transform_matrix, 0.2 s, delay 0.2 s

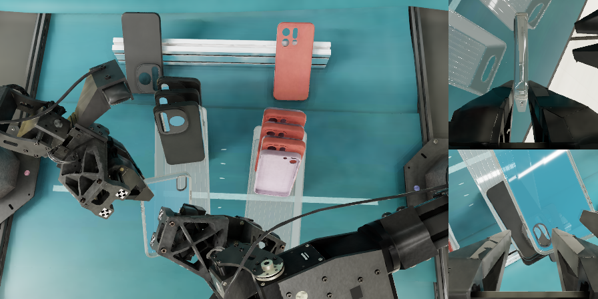R -103 18 258, 36 41 -84, 12 87 48, 33. L -60 96 249, -23 -63 -74, -69 -43 58, 9. Camera -158 -31 790, 28 3 -96, 4 -100 -2
right matrix: -0.924 0.117 0.365 -0.103 0.272 0.870 0.411 0.018 -0.269 0.479 -0.836 0.258; gripper: 0.033
left matrix: 0.686 -0.689 -0.233 -0.060 -0.645 -0.429 -0.632 0.096 0.336 0.584 -0.739 0.249; gripper: 0.009

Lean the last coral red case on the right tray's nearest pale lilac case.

right matrix: -0.833 0.449 0.324 -0.053 0.532 0.810 0.245 -0.014 -0.153 0.377 -0.914 0.230; gripper: 0.034
left matrix: 0.461 -0.882 -0.103 -0.020 -0.683 -0.278 -0.675 0.101 0.567 0.382 -0.730 0.243; gripper: 0.000
